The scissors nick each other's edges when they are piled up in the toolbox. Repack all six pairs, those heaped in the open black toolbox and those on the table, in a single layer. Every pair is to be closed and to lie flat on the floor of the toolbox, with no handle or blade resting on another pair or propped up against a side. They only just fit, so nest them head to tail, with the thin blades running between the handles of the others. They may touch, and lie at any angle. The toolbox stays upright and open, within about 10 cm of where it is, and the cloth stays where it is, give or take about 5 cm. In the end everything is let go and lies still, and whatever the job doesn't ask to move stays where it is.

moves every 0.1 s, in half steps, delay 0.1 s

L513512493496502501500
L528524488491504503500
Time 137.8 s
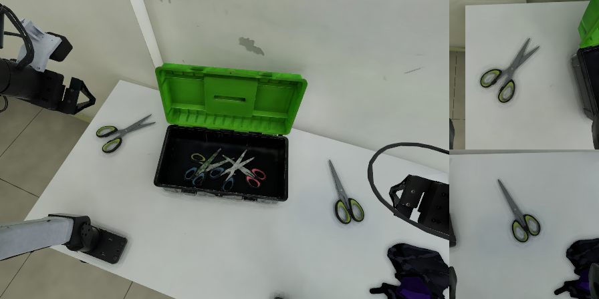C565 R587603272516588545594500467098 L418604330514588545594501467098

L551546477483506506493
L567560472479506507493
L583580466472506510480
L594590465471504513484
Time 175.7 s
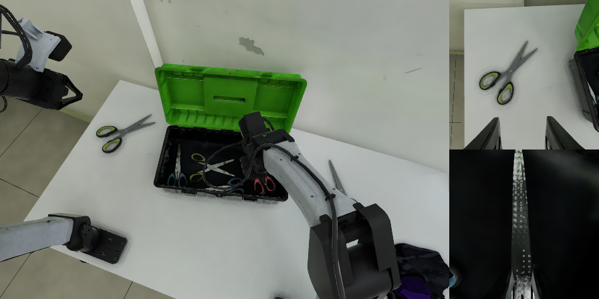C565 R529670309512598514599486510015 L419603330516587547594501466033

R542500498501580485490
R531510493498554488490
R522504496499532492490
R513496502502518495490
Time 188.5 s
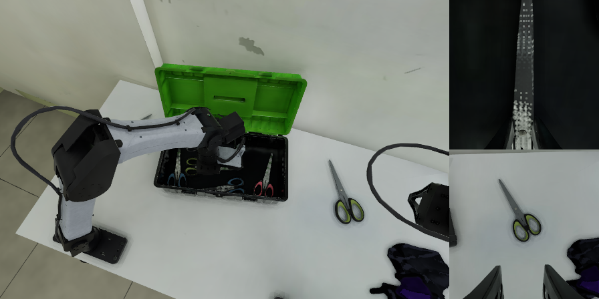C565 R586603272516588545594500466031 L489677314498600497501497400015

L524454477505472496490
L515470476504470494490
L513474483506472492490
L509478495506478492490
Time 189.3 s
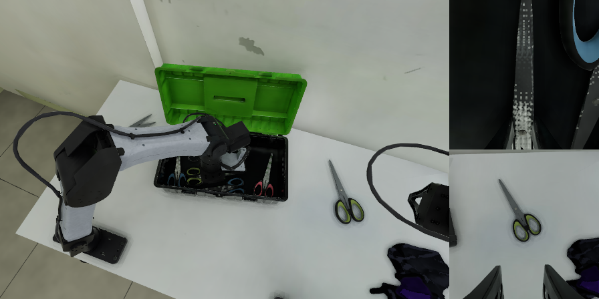C565 R586603272516588545594500466031 L490678308496600496516497401015

L517462513509496488490
L517462513509496488490
L515464512509496488490
L512470511507498491490
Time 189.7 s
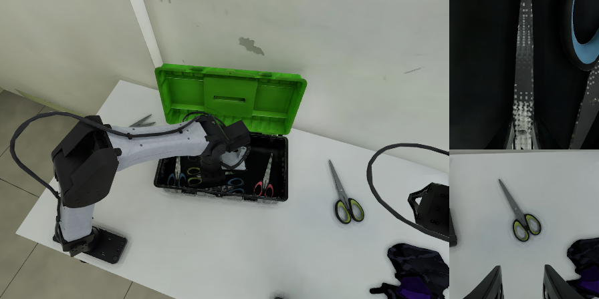C565 R586603272516588545594500466031 L491675308499600498517498401015

L509484507505498496490
L504496505
L503502503
L501504502
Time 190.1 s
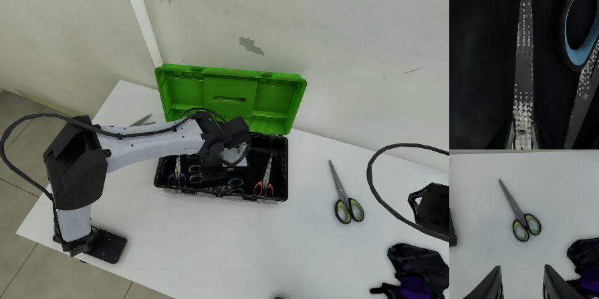C565 R586603272516588545594500466031 L493673309502600500518499402015

L498506501
L497506499
L497508497
L497508497
L497508499
L496506499
L496508499
L497506499
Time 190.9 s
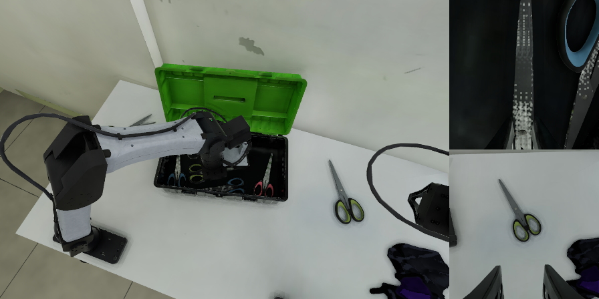C565 R586603272516588545594500466031 L493672309501600500518500402015

L498506501
hold
hold
hold
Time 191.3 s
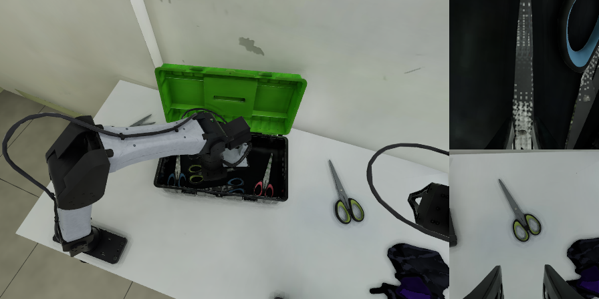C565 R586603272516588545594500466031 L492673309501600500518499402015

hold
L502506495500506500490
L507514489499510498490
L507522489500510500490
L506530492500508500490
L501534491498506501490
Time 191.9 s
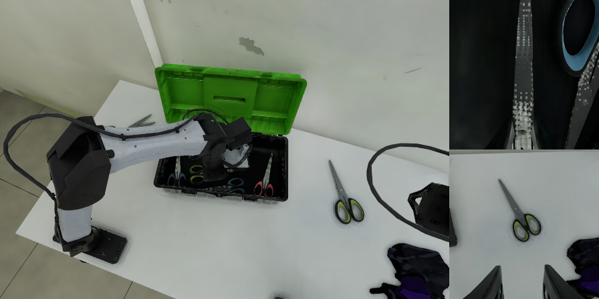C565 R586603272516588545594500466031 L494674309501600500516500401015

L496532495
L497524497
L499520496
L499514496
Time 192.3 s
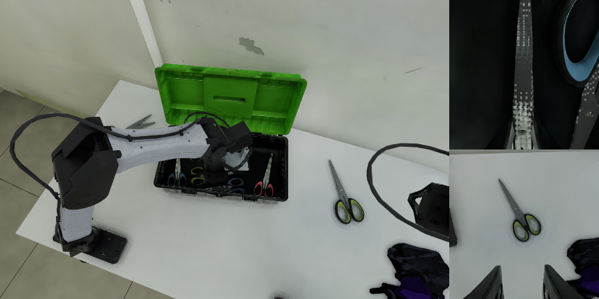C565 R586603272516588545594500466031 L494677309501600500515500401015

L497512497
L495510498
L494510496
L496510495
L496510495
L496510495
L494510496
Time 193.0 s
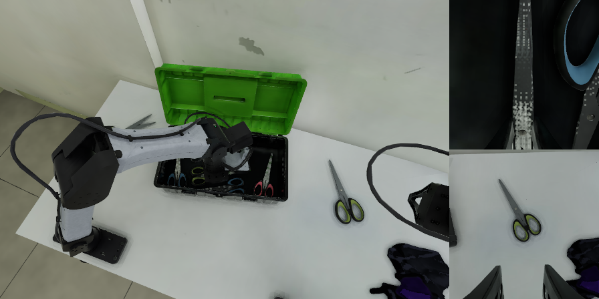C565 R586603272516588545594500466031 L494678309501600500514500401015

L497508497
L499504498
hold
hold
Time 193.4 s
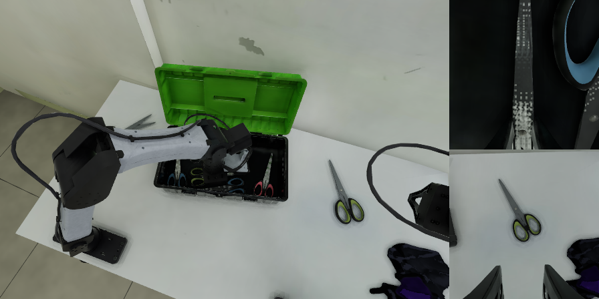C565 R586603272516588545594500466031 L493679308501600500514499401015

hold
hold
L500500500500500500522
L500500500500500500522
L500500500500500500518
